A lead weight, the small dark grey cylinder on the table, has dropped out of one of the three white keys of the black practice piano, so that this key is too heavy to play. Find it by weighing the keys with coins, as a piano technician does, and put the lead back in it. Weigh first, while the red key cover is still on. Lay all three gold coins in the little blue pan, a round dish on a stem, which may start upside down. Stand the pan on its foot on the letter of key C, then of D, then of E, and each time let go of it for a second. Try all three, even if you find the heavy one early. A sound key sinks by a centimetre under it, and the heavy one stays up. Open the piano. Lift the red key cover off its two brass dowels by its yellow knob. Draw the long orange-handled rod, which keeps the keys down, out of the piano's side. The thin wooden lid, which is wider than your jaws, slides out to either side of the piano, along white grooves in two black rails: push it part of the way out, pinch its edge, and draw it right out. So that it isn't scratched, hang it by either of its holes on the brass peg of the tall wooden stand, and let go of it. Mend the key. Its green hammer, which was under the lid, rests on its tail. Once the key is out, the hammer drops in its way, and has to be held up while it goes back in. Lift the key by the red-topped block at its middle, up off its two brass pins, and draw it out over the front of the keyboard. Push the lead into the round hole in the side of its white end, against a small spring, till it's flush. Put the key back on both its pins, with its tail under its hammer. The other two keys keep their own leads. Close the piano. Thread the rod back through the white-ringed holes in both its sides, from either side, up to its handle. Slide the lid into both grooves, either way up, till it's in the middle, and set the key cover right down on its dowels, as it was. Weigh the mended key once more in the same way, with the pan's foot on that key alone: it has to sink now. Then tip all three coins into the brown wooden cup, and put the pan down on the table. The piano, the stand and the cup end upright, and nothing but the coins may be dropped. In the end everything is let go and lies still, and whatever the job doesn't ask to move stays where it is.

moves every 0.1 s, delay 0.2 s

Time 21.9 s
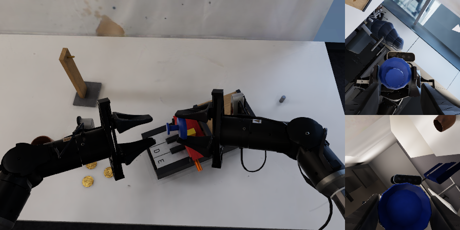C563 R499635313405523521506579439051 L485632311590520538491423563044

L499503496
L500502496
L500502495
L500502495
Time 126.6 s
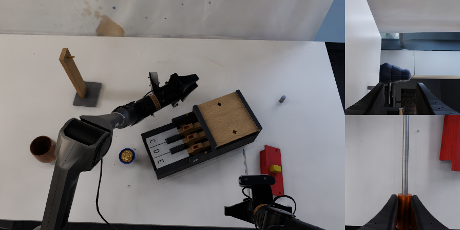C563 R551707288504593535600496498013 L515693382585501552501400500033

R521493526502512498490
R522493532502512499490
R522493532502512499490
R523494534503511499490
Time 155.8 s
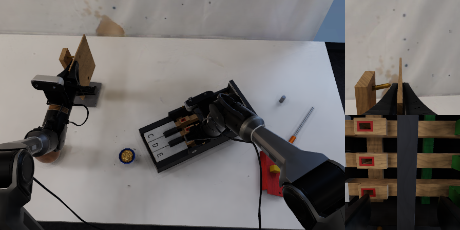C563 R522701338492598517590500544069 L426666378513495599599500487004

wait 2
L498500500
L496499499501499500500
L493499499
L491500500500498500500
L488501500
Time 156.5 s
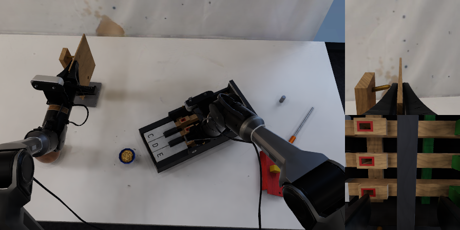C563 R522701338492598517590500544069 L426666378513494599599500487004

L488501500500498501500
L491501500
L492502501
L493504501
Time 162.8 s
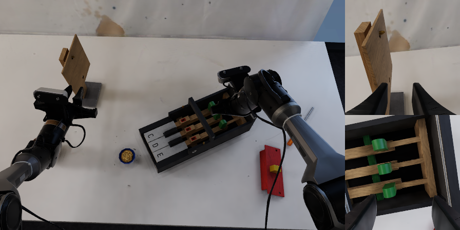C563 R541684349495596526597499523058 L427677363510530595599509487026

R537492527507511501500 L517510501490500506500
R528493521506508501500 L512507500493500504500
R528498521505508501493 L512507500492501504500
R530502522505509501493 L514508500490501504500
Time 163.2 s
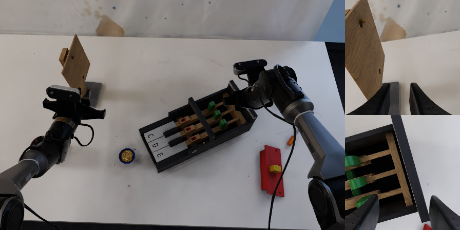C563 R551683355497595532599498514052 L432680363509539592598513485021

R536505526506511500500 L518511501488502505500
R526502520505508500500 L513509499491502503500
R526505520505508500494 L513511498491503502495
R528509521505509500494 L515514498489503502495
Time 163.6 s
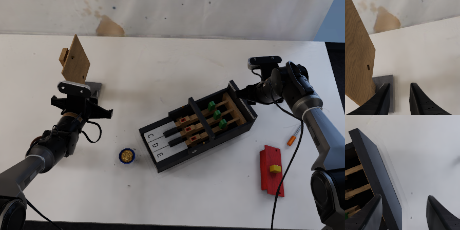C563 R560685361500594535600498504046 L437682364508548587597517481021

R534514525505511501500 L520516499487505503500
R526509519504508500500 L515513498490504503500
R525511518504508500494 L514513497489505502500
R526513520505508500494 L516514497488506501500
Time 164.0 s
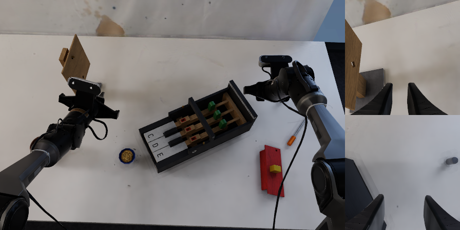C563 R568690366504592538600498495040 L442685364510557582595518475016

R532517523506510500500 L520516497486508501500
R525511518505507500500 L515513497489506501500
R525512517505508500500 L515514496489508500494
R527514519505508500500 L517515495489510498494
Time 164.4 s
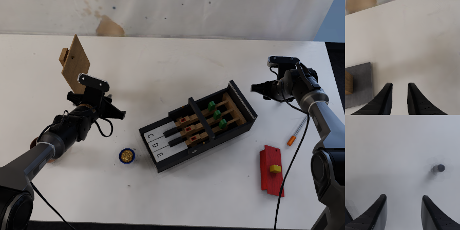C563 R576697371507591540599498487035 L447688363513566574593516468016

R532519522506510500500 L521516495487512497500
R534521522506510500500 L525518494486515495500
R533520522506510501500 L526520493484516495500
R523510516505507500500 L527522492484519493500
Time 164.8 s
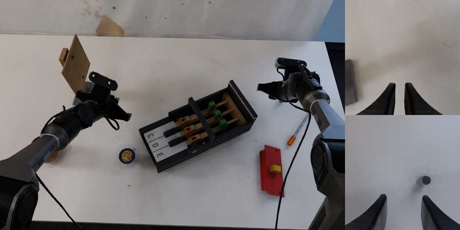C563 R584704375511590542598498478035 L453692363522574564589511456010

R513501510504504500500 L527523491484519491500
R506494507503502500500 L526523489486520489500
R504492506503501500500 L526522489488520487500
R504493505 L525521488490521486495
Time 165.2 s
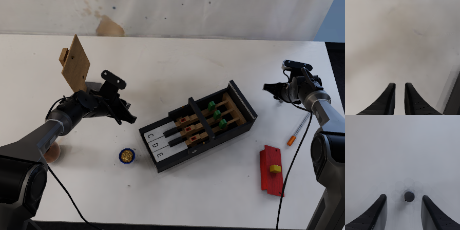C563 R591710379514589544596499472035 L461699361537581545579497439010

R504494504 L524519488491520485495
R504494504 L518512490494514488500
R504494504 L515510490495512489500
R504494503 L514508491496511489500
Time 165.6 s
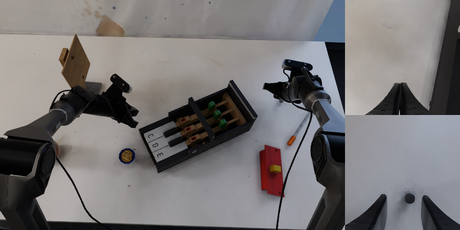C563 R591710379514589544596499472035 L467706358555579526564480426000

R503495503 L513508491496511489500
R503495503 L512506492497509490500
R503495503 L510505493497508491500
R503495503 L509504493498507492500
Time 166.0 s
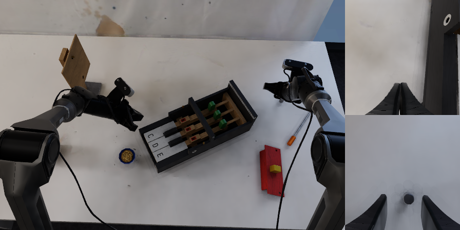C563 R591710379514588545596499471035 L471710356564575516553471420000

R503495503 L508503493498507492500
R502495503 L508503493498506492500
R502495503 L508502493498506492500
R502495503 L507501494498504493500
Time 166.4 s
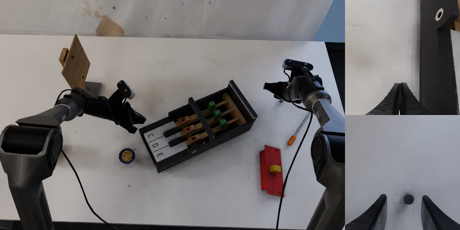C563 R591710379514588545596499471035 L473712355570571510546466418000

R502495503 L506499495499503494500
R502495503 L504498497499502496500
R502495502 L503497497499501496500
R502496502 L503497497499501497500
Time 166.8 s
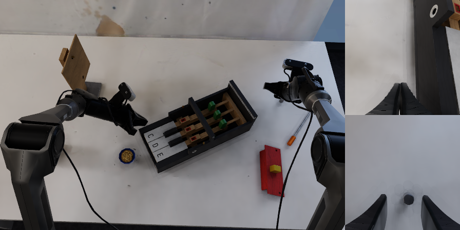C563 R591709379514588545596500471035 L474714354573568506541464416000

R502497501 L503497497499501497500
R501498501 L503497497499501497500
L503497497499501497500
R501498500 L503497496499501497500
R501498500 L503497496499501497500
L502498497
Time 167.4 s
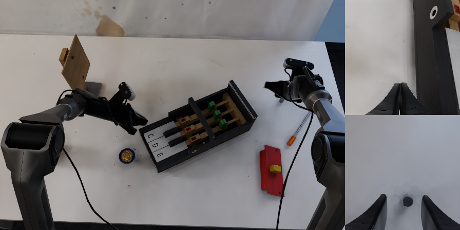C563 R591709380514588545596500471035 L474713354573568506541463416000

R500498501 L502498497
L502499497
L502499497
L501499497
L501499497
L502499497
L502499497
L502499497
L502499497
L504499494
L505499490
L506500487
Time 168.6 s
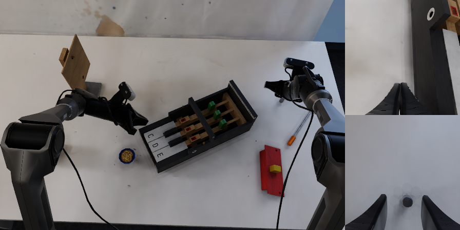C563 R591709380514588546596500471035 L474713354574567506540463416000

L506499487
L507496488
L508496489
L507496490
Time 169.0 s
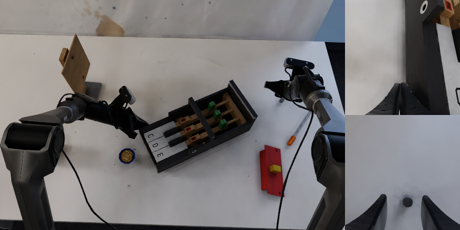C563 R591709380514588546596500471035 L475714350575566504539460417000

L508497488
L510497485
L511497483
L511497483499503499500
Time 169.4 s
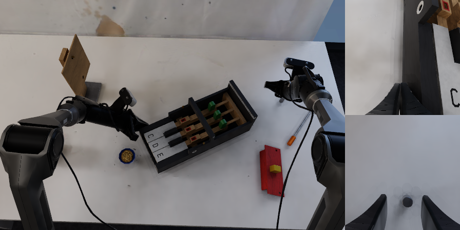C563 R591709380514588546596500471035 L476713349574566508542463417000

L512497482498504498500
L513498481498504498500
L513498481498504499500
L513498481498504499500
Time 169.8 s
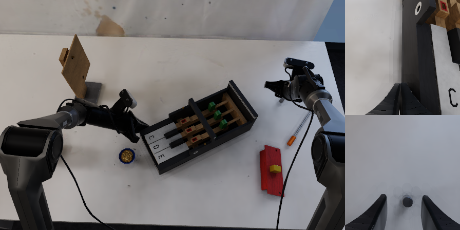C563 R591709380514588546596500471035 L476713348574566509542463417000

L511498483499504499500
L510498486499503499500
L509498487499503499500
L509498488498503499500
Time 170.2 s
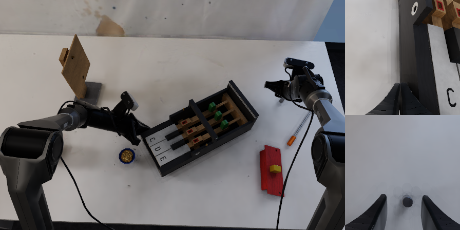C563 R591709380514588546596500471035 L477713346575566508542463417000

L509499488498503499500
L509499488498503499500
L509498488498503499500
L509498488498503499500
L509498488498503499500
L509499488498503499500
L509499488498503499500
L509498488499504499500
L509498488498503499500
R502507500 L503499497499502500500
R504515501 L497499506500500500500
R504518501 L497484508
R503522500 L496470508
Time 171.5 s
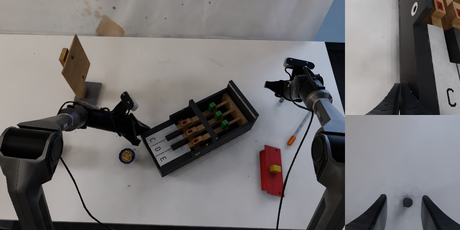C563 R592708380514587546596500471035 L477713346575566508542463417000

R502521497 L496470504
R501519496 L507467500501501504508
R502518496 L518467496502502509508
R501517496 L522470495502501510506
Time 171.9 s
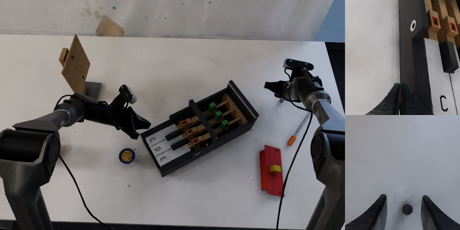C563 R592711381514587548596500471035 L477706348575566508542463417001

R501516496 L529479492504501512508
R501515496 L533487491505500514508
R501515495 L533491492506500514500
R501514495 L534491492507499514509
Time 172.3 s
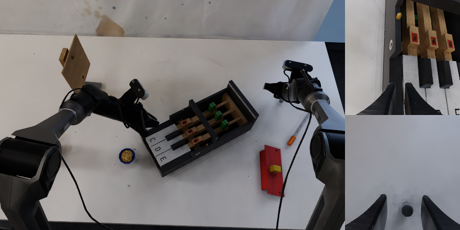C563 R592713382514587548596500471035 L485698346568573507543467416012

R501513495 L535491492508499514508
R501512496 L535491493508499513500
R501512496498500500492 L536493493509498513506
R501510496498500500492 L536494493510498512506
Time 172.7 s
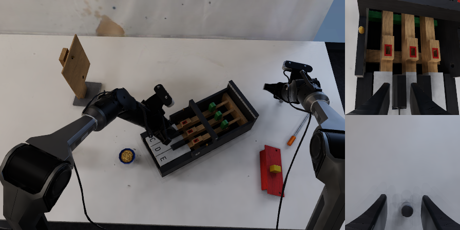C563 R592713381514587548596500471035 L497698340556582507545477413022

R501508497498500500485 L533495494510498510500
R501498497498500500485 L528498496509498508500
R501491497498500500486 L523502499508498507500
R501486497498501500490 L519504500507498505500
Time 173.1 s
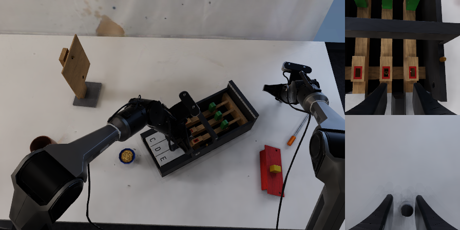C563 R592714381514587547596500471019 L508697335544589514546490412027

R501483497499501500492 L516502502506499503500
R501482499500500500492 L511499504505499501500
R500484500500500500495 L507497505504499500500
R500486500 L505496506504500499500
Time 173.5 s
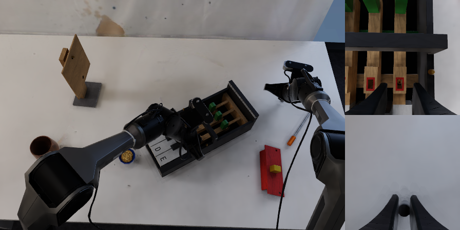C563 R593712380515588545596499470012 L513699333538591518548497412027

R500486499 L505496505504500499500
R499486499 L505496505504500499500
R499486499 L504496505504500499500
R499489500 L504495505504500498500
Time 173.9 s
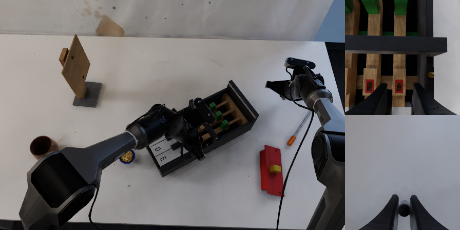C563 R593708380515588545596499471012 L514699333537591518548498412027

R499492500 L505496505503500498500
R499495500 L505496505503500498500
R499496499 L504496505503500498500
R499496500 L504496505503500498500
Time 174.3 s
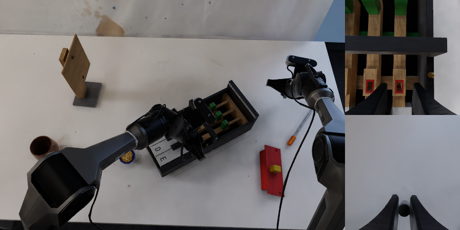C563 R593706380515588545596499470012 L514699333537591519548499412027

R499496500 L504496505503500498500
R499496500 L504496505503500498500
R499496500 L504496505503500498500
R499496500 L504496505503500498500
R499496499 L504496505503500498500
R500497499 L504496505503500498500
L504496504
L503497503
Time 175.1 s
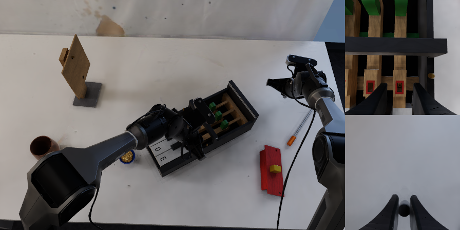C563 R593705380515588545596499471012 L514699334537591519548499412027

L503497503
L503497503
L503497503
L503497503
L503497502
L502498501
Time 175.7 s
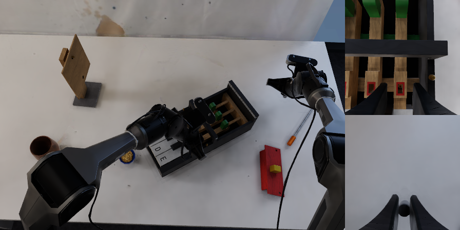C563 R593705380515588545596499471012 L514699334538591520548499412027

L501498501
hold
hold
L501498500
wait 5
R500508500500500500489 L502506500
R500515501 L502514500
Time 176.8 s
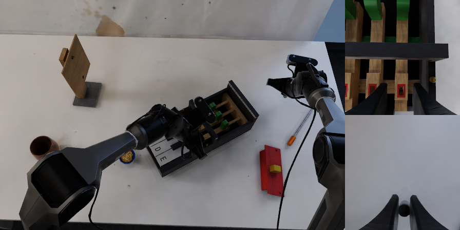C563 R593705380515588545596499471011 L514699334538590521548500412027

R500520501 L502519500
R500524502 L500524499
R500524501 L498523497
R500521501 L498520497
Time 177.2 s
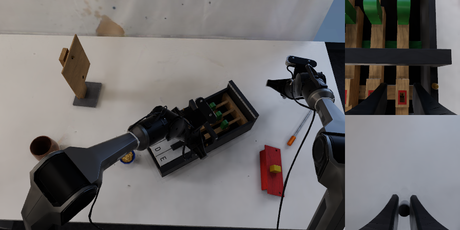C563 R592707380515588546596499471011 L516701335539589522548501412027

R500517501 L498516496
R500514502 L498513497
R500511501 L498511496
R500509501 L498509496
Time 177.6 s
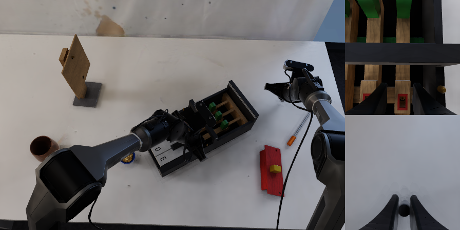C563 R592712380515588546596499471011 L516705335539589522548501412027

R500509501 L497508496498500501473
R500508501 L497508496498500501473
R500508501 L496508497499500501486
R500508501 L496508498498499501486
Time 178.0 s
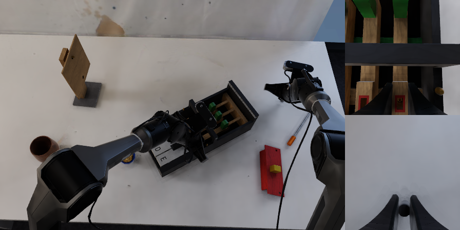C563 R593712380515588546596499471011 L516706335540589522547501412016

R500508501 L496508498498499501486
R500508501 L495506498
R500506500 L495504498
R499504500 L495502498
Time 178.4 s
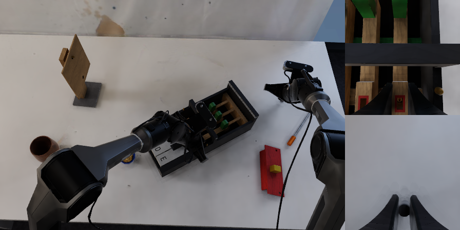C563 R593713380515588546596499471011 L516706335540589522547501412016

L495501498
L495495498
L495490498
L495489498
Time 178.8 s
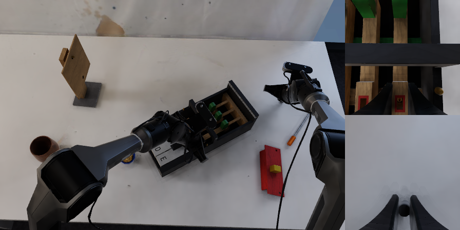C563 R593714380515588545596499470011 L516706335540589522547501412016

L496486498
L496485498
L496483498
L496483498
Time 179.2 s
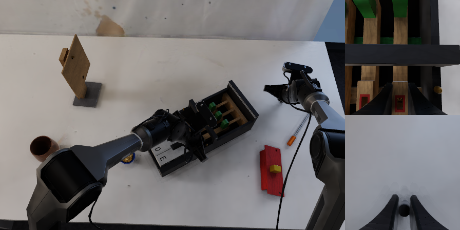C563 R593714380515588546596499470011 L516704335539590521547500412016

L496484498
L496486498
L497487500
L498489500
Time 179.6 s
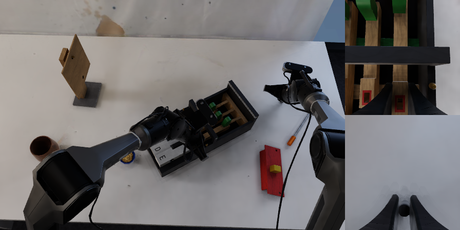C563 R593714380515588546596499470011 L516701334539590520547499412016

L498490501
L498491501
L498491501
L498491501
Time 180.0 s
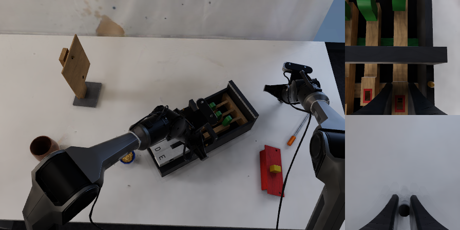C563 R593714380515588546596499470011 L516701334538590520547499412016

L498491501
L498493501
L499496501
hold
hold
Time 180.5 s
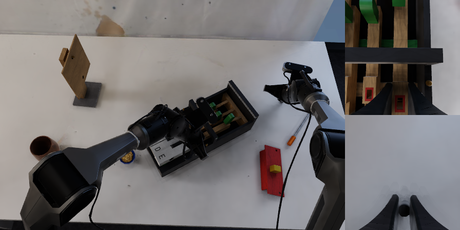C563 R593714380515588546596499470011 L516698334539590520547500412016

hold
R500500500500500501514 L486500494
R500500500500500501512 L474500486
R500502499500500500509 L464501480
R500504499 L463502480
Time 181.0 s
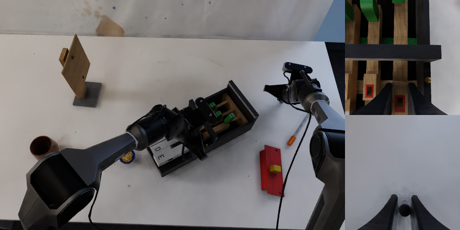C563 R593714380515588546596499470017 L514698333538590520547500412016

R499504499 L476503487
R500504498 L478504487
R500504498 L478504487
R500504498 L477504486
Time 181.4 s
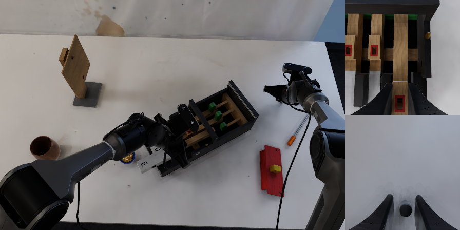C563 R593715380515588546596499471022 L503696328538590521547500412016

R500503499 L483504490
R500503499 L487501492
R500503499 L489500493
R500503499 L490499493
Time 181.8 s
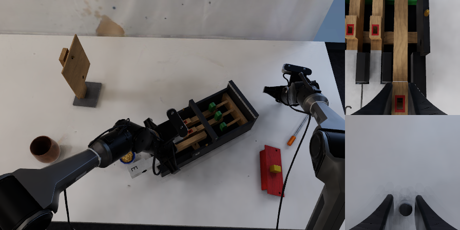C563 R593716380515588546596499471022 L496696324539590521547500412016

R500502499 L491500493
R500502499 L491502493
R500502499 L491502492
R500502499 L490503491
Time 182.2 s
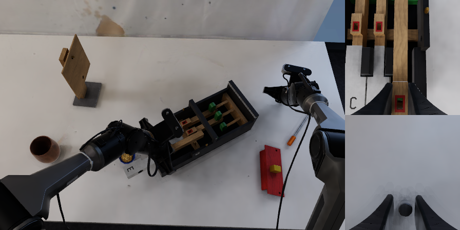C563 R593716380515588546596499470022 L494693323540589523548501412016

R500502498 L491503490
R500502499 L493505492
R500502499 L496507493
L497507494
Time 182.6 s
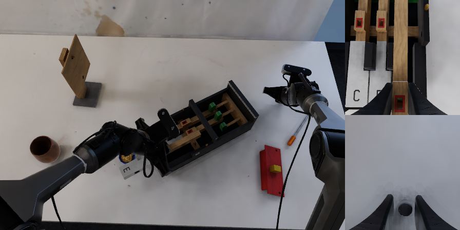C563 R593716380515588546596499470022 L492691322540589523548501412016

L497508494
R500501499500500501478 L497508494
R500501499500500501478 L497508495
R500501499500500500488 L498507495
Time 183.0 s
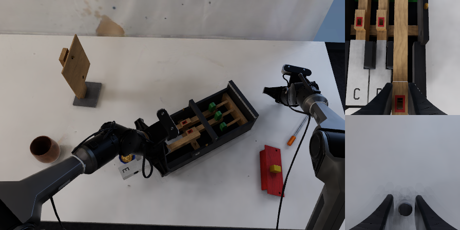C563 R593716380515588546596499470018 L491691322540589523548501412016

R500501499500500500488 L498507495
R500501499499500500488 L498507495
L498507495
R500501498 L498507495
